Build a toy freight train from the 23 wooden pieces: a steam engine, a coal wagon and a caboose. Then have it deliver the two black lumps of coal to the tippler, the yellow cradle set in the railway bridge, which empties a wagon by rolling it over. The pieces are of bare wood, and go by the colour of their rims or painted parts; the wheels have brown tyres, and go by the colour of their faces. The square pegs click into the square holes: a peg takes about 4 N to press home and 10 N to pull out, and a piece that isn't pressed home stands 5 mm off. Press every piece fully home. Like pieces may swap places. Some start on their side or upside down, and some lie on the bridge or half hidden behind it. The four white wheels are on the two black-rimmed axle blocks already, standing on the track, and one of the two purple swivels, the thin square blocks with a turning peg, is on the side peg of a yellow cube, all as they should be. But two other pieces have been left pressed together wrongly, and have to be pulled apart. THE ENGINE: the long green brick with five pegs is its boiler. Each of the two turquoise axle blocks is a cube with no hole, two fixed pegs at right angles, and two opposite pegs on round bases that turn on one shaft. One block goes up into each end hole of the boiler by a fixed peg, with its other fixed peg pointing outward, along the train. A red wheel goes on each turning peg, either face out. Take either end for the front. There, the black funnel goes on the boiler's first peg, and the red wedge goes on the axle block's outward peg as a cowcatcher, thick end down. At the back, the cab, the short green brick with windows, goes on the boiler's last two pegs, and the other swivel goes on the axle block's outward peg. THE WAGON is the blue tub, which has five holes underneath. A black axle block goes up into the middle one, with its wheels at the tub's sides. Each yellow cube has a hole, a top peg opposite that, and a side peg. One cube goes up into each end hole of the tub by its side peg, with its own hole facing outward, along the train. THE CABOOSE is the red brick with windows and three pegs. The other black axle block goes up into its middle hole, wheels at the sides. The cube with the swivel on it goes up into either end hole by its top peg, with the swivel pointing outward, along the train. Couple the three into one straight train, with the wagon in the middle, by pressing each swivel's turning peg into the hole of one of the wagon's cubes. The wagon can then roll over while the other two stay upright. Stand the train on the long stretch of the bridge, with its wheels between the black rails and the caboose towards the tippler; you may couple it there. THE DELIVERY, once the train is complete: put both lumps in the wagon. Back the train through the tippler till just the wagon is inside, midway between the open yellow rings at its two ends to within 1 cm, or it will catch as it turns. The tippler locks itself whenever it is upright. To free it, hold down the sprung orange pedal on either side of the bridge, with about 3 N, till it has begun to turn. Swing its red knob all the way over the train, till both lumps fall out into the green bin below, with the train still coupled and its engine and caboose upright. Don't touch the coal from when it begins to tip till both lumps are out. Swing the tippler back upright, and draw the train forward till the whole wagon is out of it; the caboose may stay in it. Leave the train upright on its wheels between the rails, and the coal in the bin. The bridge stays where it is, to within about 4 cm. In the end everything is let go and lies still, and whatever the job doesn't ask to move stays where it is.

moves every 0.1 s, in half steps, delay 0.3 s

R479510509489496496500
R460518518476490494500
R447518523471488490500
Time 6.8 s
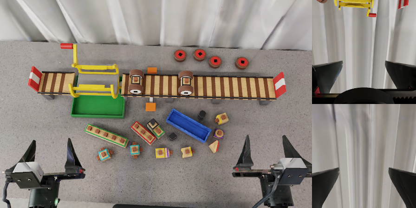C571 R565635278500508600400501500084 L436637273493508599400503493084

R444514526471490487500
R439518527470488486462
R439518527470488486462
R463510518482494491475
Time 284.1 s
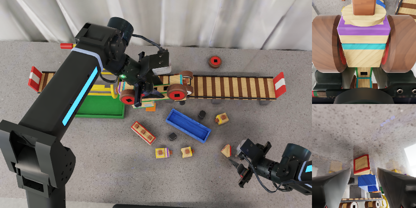C571 R566703275448575540434494425045 L504647310569570483505519598031

R501496494516500513500 L527502514535532489490
R502494496516502513500 L528502515535532489490
R502494496515502511500 L528504515534532490490
R503494497515502511500 L527512514534530490490
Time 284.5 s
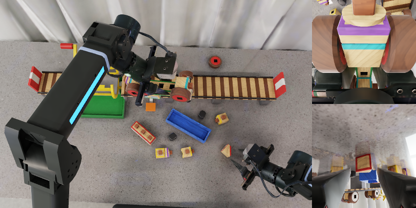C571 R567702275441565548434496425045 L508647312570569484524497597031

R500496497513504510500 L526520512534530490490
R497498500511504507500 L525526511529526491490
R494500502508502506500 L519528507523520494490
R495500504505500503500 L515524506519516495490
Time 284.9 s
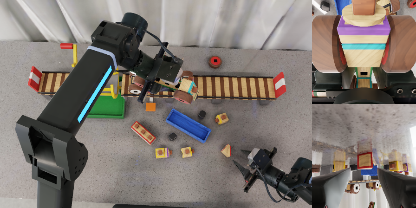C571 R569702275439556555432499426045 L513648315572568485541476588031

L512518505512512495490
R493500501501502504500 L511516504510510497490
R491504502 L511518504510510497490
R490504503 L512516505512510495490
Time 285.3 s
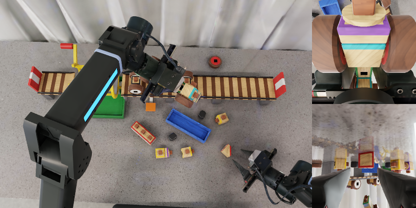C571 R569702275438552559431501427045 L516652316573567486550463578031

R490504503 L511520504510510497490
R491502502 L510518502509508498490
R493502501 L507512499504504499490
R494500499 L506508501
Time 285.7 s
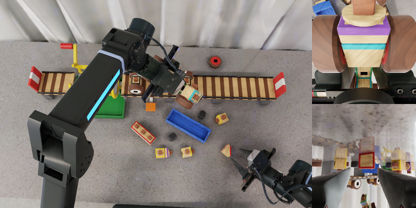C571 R568702276438551560431502427045 L517654317573567486553457573031

R495500497 L503506500
R496500495 L503504500
R496500495 L503504500
R497500497
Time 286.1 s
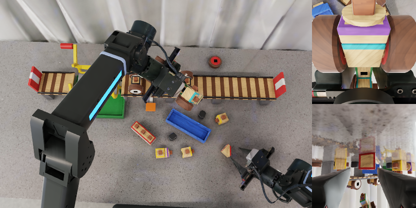C571 R567703277438551560431502428045 L518655317573566486554455571031

hold
hold
hold
hold
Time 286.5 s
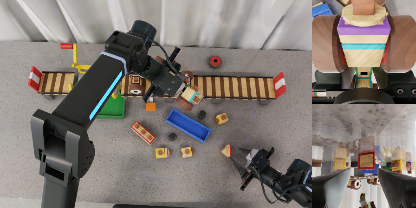C571 R567703277438551560431502428045 L518655317574566486554454570031

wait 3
R489508509500498500500
R482514515500496500500
R484512518
R491510518
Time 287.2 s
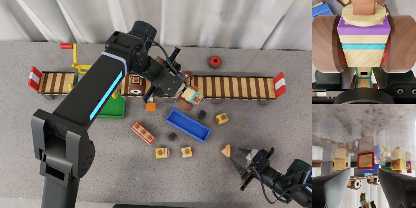C571 R567703277438551560431501428045 L518656317574566486554454570031

R492510515502498499500
R490510513
R493510514
R496508511
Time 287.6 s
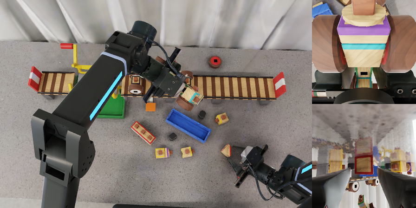C571 R563705279436550558432499426045 L518656317573566486554454570031

R496508511
R496510511
R498510510
R501506507501502494500
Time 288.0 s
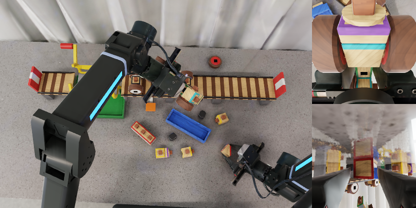C571 R561706281435549558433499425045 L518656317573566486554454570031

R504504505501502494500
R504504502501502494460
R504504502501500494460
R504504502501500494468
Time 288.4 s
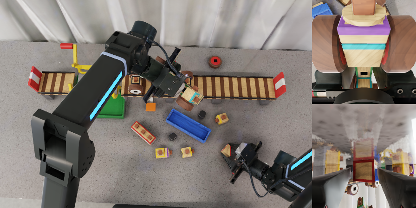C571 R560707282435549558433499426045 L518656317573566486554454570031

R504504502500500497470
R504504502499500496470
R504504502499500496470
R503504500
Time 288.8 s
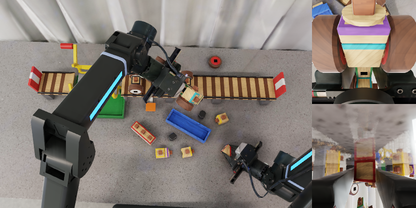C571 R560707282435549558433500426031 L518656317573566486554454570031

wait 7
R501480502
R501460502498502501490 L498500501
R491438505496502511490 L500500500
R477428504493504519490 L500500500
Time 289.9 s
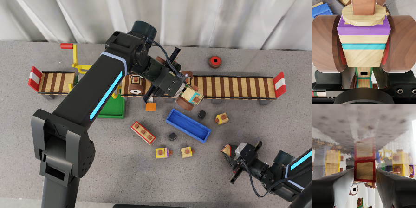C571 R560707282436551558433501426031 L518656317573566486554454570031

R465422508483506527490
R458422512477510532490
R453422516473512536490
R452424514469514538490
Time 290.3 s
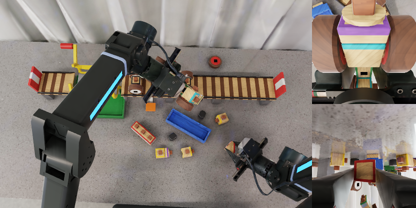C571 R561698284439554558431498428031 L518656317573566486554454570031

R464446507479510531490
R465446508479508528490
R459436510474510532490
R466444510483506527490
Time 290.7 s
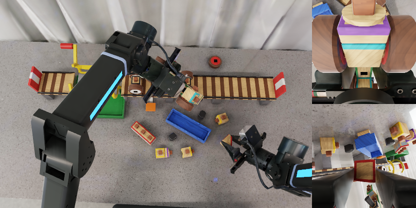C571 R554686287436554555426478436031 L518656317573566486554454570031

R465446508479508528490
R461436512476510530490
R466442512483506527490
R465444508479506528490
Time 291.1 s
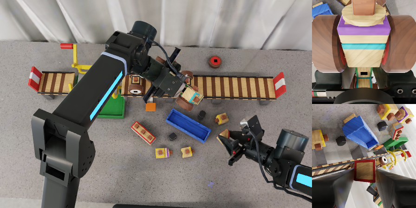C571 R550678289434554552425461446031 L518656317573566486554454570031

R459434510474508532490
R466442510482504525490
R466444510480506527490
R461434509475508529490
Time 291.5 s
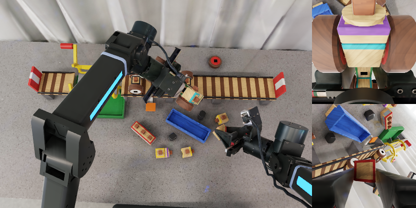C571 R545669291432553550427446458031 L518656317573566486554454570031

R466440510484504524490
R468444508482506525490
R465444508479506525490
R469442510485504523490
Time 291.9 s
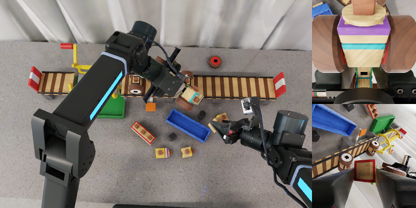C571 R540660294429552548431433471031 L518656317573566486554454570031

R474452509487502521490
R474458506488502520490
R472458507491500518490
R477464506494498515490
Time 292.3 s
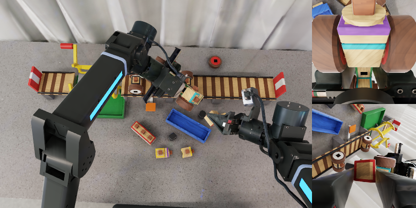C571 R537653296428550547436425482031 L518656317573566486554454570031

R478470505496498514490
R478476505497496513490
R478478508499496511490
R479476509500496510490
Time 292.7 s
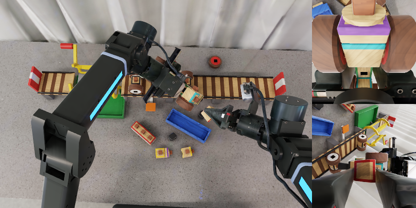C571 R534649298426549546441420491031 L518656317573566486554454570031

R479476509502496509490
R479476509502496509490
R484480506503494510490
R488482502505494509490
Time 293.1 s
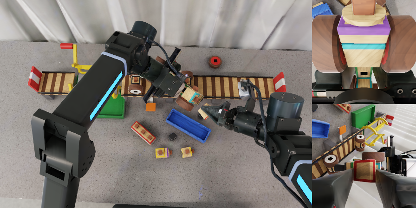C571 R532648299426549546442418494031 L518656317573566486554454570031

R490482500504494507490
R490482498504494507490
R490482498504494507490
R490484498504494507490
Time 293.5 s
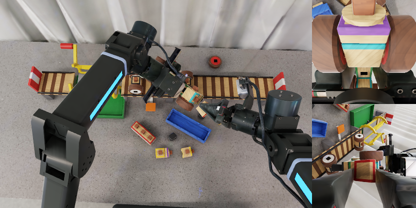C571 R530648300426549546443418495031 L518656317573566486554454570031

R492484499505494506490
R494488499504496505490
R497492500
hold
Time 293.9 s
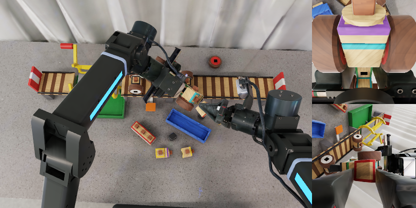C571 R530647300424547545445417494031 L518656317573566486554454570031

hold
hold
hold
R491502508499496498490
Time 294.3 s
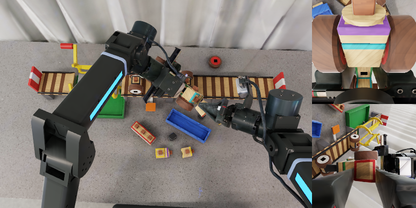C571 R529646300423546545446416493031 L518656317573566486554454570031

R482502515496494495490 L501500502
R482506513496494495490
R489512506
R497514505
R498510507
R503508510 L500498500
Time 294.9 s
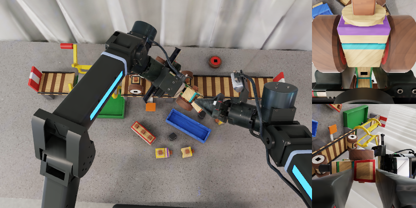C571 R526645302422546542446416491031 L518656317573566486554454570031

R509510514502504496490
R513510515502504496490 L502498496
R517512517502506496490 L501496494
R516510513502504493490 L502496493499502498490
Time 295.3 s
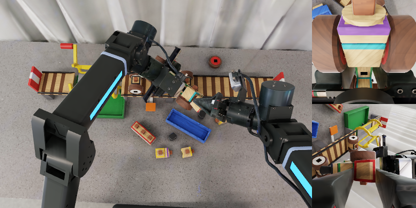C571 R526646303422547541446416492031 L518656317573567487554454570031

R512506508503504495490 L502496493
R509506508503504495490 L501498494
R507506512502504496490 L501498494
R505506512502494499490 L499498496
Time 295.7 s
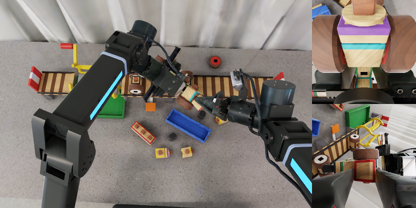C571 R527647304422547542445416493031 L518656318573567487554454570031

R503506510504486502490 L499498496
R499506506505474506490 L502498496
R497504503506466508490 L503498495
R494502502505470506490 L508498494
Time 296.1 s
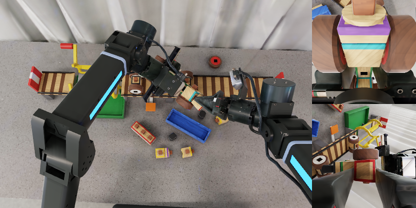C571 R527647304420546539447416491031 L518656318573567487554454570031

R491502502507478505490 L512496490497504497490
R488502505507482496490 L520492483498506494490
R489502509509484492490 L529490479495508491490
R492502506508494491490 L535486473494508489490
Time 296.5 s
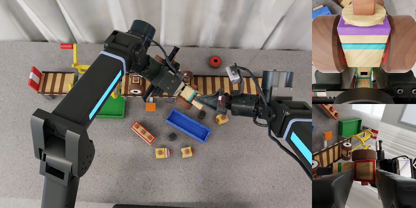C571 R526647305412540526455413482031 L517656318573567488554454570031

R494502505506502492490 L538484468493510488490
R494502508506506492490 L542482465491510486490
R492502509508504494490 L543482464491510486490
R492502512507504502490 L546480462490510485490
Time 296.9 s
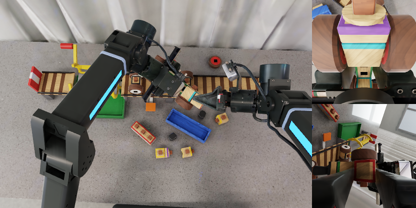C571 R525647305411541519455414477031 L518656317573567487555454570031

R492502512506504508490 L549476459489512483490
R492500512505504512490 L551474455487512482490
R493498511505502509490 L554470452488514479490
R493498511508494506490 L555470454488514479490
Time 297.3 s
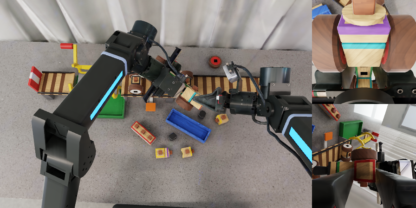C571 R525647305412541523454414479031 L518656317573567487555454569031

R492498509509488505490 L555468454488514479490
R492496509509490498490 L555468454486514477490
R492494509509496490490 L557468453488514476490
R492496506511498491490 L556468451488514476490
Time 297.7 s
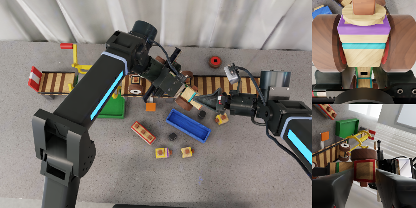C571 R525647305410537523459411480031 L518657317572568487556455570031

R492498509511498494490 L554468452488514476490
R491496510510496497490 L553468454488514479490
R491496510510496497490 L553468454488514479490
R491496510510496497490 L553468454488514479490
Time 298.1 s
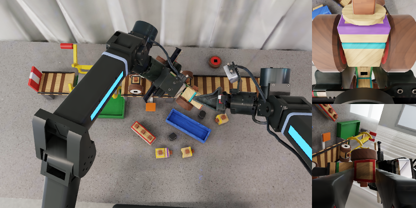C571 R525647305410539522457412480031 L518656317573568487555454569031

R491498510512496498490 L553470454488514479490
R491498510512496498490 L553470454488514479490
R489498509512496498490 L553470454488514479490
R491498510512496498490 L553470454488514479490
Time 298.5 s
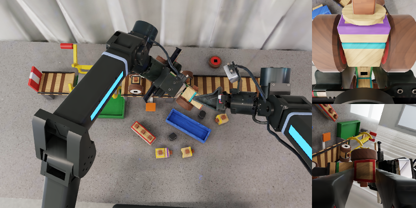C571 R525647305411539522457412480031 L518656317573568487555454569031

R491498510512496498490 L553470454488514479490
R492498506509496495490 L537478467490510485490
R495498504506496492490 L525486477494508489490
R497498503505496491490 L517492486496504493490
R498500501505498491490 L509496492496504495490
R500502500505498491490 L504502499499502498490
R500502500504498492490 L500506503501500502490
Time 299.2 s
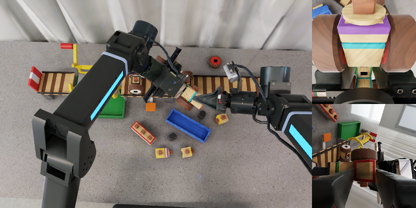C571 R525647305411540521456413480031 L518656317573567487555454570031

R501504502502498493490 L495508507
R501506502503500495490 L494510508504498505490
R500506500500502503490 L491512510504498505490
R502506499499502511490 L487514516505498506490
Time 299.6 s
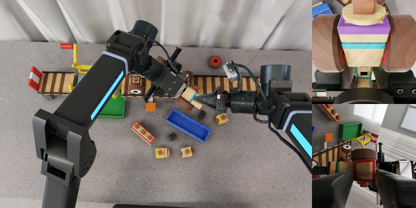C571 R526646305412543521453414479031 L518656317573567486555455570031

R503502500495504519490 L484512518505496506490
R502500499494504524490 L483512520505494506490
R500500500496500508490 L483512520505494506490
R500498500499498493490 L484510518504494505490
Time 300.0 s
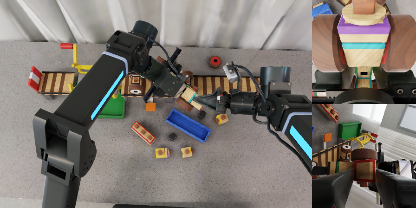C571 R525647305411540521456413480031 L518656317573567485556454569031

R502496499499498493490 L484508518504494505490
L484510518505496506490
L484510518505496506490
L485510520507496505490
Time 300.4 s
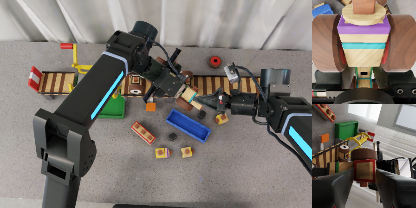C571 R525647305410538521458411481031 L518656317573567485556455570031

L487510516505496506490
L486512514505496506490
L486512514505496506490
L487510513504496505490
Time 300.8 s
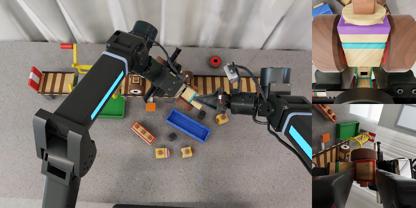C571 R525647305410539521457412480031 L518656317573567486556455570031

L486508512502496506490
L488508510502496506490
R499500498 L495504504500498503490
R500500500500500500490 L503500497500500500490
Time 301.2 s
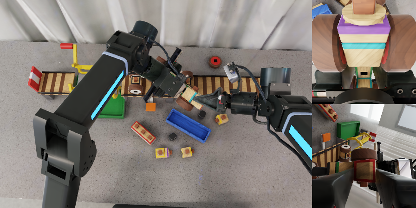C571 R525647305411539521457412480031 L518656317573567486556454569031

R500500500500500500516
R500500500500500500516
R498498501501500502514
R503506503
R503506503
R503506503
R503504503
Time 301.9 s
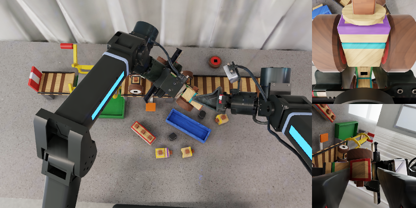C571 R525646304410538521458411479045 L518657317572568486556454569031

R503504503
R503504503
R517498499
R530492496
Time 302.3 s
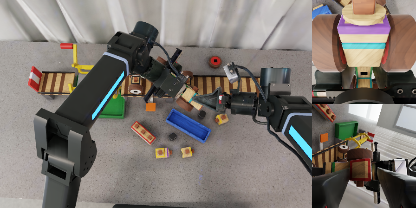C571 R525646304410537521458411479045 L518657317572568486556454569031

R543490495499500496500
R535484492502494499500 L506498498
R530504508504494492521 L500498500507510499490
R532522526506496485521 L488498507517516504490
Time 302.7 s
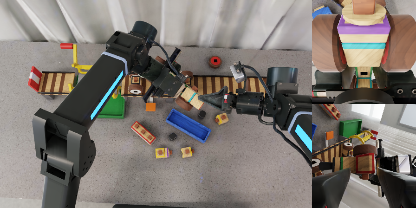C571 R530646305412540524455413481045 L517657318572568487555455570031

R526536544509496480512 L480502514521516506490
R521540550509496477500 L476508515519514507490
R517542548508496478500 L479510515516512507490
R514542551509496480500 L480508514516512507490
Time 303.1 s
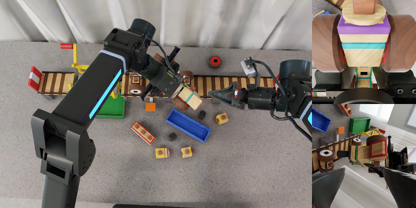C571 R538648310416548525447418479065 L516656318570570488560451564031

R513544554511496478500 L482506513516512507490
R513546557509496477500 L482506513516512507490
R504528536507496486500 L488506507511508504490
R503528534507496486500 L486506509509508505490
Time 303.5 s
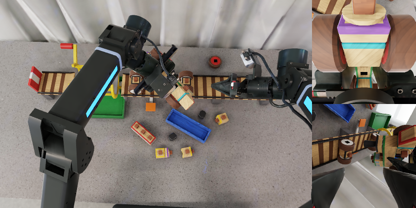C571 R544657320425560527434429476066 L512657321567574491566447553031

R506534545509496482500 L485506510512510505490
R512546555511498478500 L482506513515510506490
R504532536507496486500 L488506510509506505490
R504530536507496486500 L488504507509506505490
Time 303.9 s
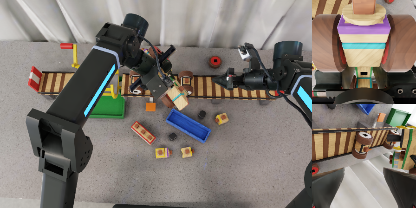C571 R547662327433568530426438474066 L509657322564576492570446546031

R506536547507496484500 L486502509512508505490
R510548556508496478500 L482502513515510506490
R503534534504496486500 L486502512511508504490
R503532534506496485500 L488502510511508504490
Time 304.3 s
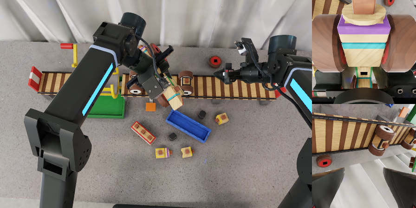C571 R552670337444575535417452471066 L506658324561579495574445538031

R504536546507496484500 L486500512512508505490
R508548556508496478500 L482502513516510507490
R500536534504496486500 L486500512512506505490
R501534536506496485500 L487500513512506505490
